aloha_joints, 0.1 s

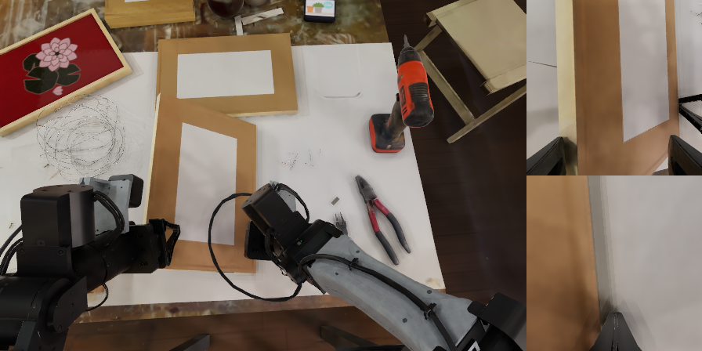R joints 40 94 45 -18 -7 49, 244 2 14, 21 33 -92, -8 -93 -36, 0. L joints -5 59 50 -53 15 -9, 241 166 158, 43 -29 -85, -6 -95 30, 66. Camera 132 0 702, 34 -2 -94, -5 -100 0
[-0.087, 1.025, 0.867, -0.920, 0.258, -0.158, 0.67, 0.701, 1.649, 0.787, -0.320, -0.125, 0.849, 0.00]

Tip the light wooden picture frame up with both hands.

[-0.210, 1.003, 0.890, -0.924, 0.335, -0.304, 0.66, 0.702, 1.632, 0.761, -0.267, -0.256, 0.832, 0.00]
